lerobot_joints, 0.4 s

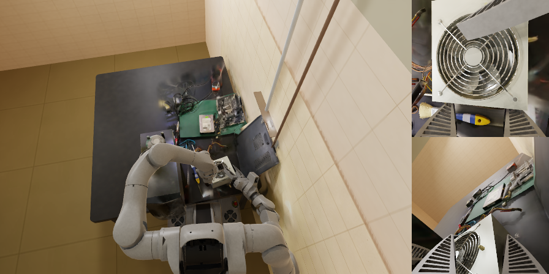R joints -110 -20 0 -90 49 -7 30, 491 -168 107, 84 49 -23, 25 -73 -64, 79. L joints -9 -3 133 -87 -112 41 26, 456 -36 84, 28 0 -96, -92 -29 -26, 79. Camera -123 -19 1537, 51 -2 -86, -6 -100 -2
{"right_j1.pos": -109.6, "right_j2.pos": -20.1, "right_j3.pos": -0.4, "right_j4.pos": -89.6, "right_j5.pos": 49.1, "right_j6.pos": -6.6, "right_j7.pos": 30.2, "right_grip.pos": 66, "left_j1.pos": -9.2, "left_j2.pos": -2.9, "left_j3.pos": 133.1, "left_j4.pos": -86.7, "left_j5.pos": -112.5, "left_j6.pos": 41.4, "left_j7.pos": 26.0, "left_grip.pos": 65}

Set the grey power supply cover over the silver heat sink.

{"right_j1.pos": -111.5, "right_j2.pos": -21.2, "right_j3.pos": 0.4, "right_j4.pos": -94.7, "right_j5.pos": 50.5, "right_j6.pos": -9.6, "right_j7.pos": 28.4, "right_grip.pos": 65, "left_j1.pos": -11.9, "left_j2.pos": -1.8, "left_j3.pos": 131.5, "left_j4.pos": -89.3, "left_j5.pos": -113.8, "left_j6.pos": 41.8, "left_j7.pos": 26.4, "left_grip.pos": 67}
